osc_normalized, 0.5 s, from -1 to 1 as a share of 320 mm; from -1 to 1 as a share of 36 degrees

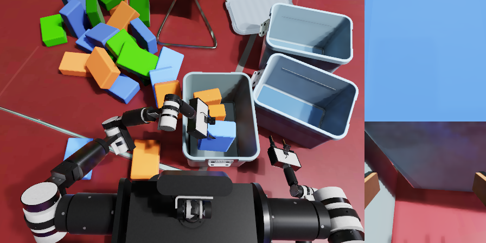R 404 -456 196, 93 3 -36, -10 -93 -35, 74. L 362 -96 420, -3 -58 -82, -100 6 0, 64. Camera -44 30 1406, 41 1 -91, 3 -100 0

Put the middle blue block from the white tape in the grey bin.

[0.000, 0.000, 0.000, 0.000, 0.000, 0.000, -1.00, 0.000, -0.002, -0.379, -0.002, 0.000, -0.001, 0.01]
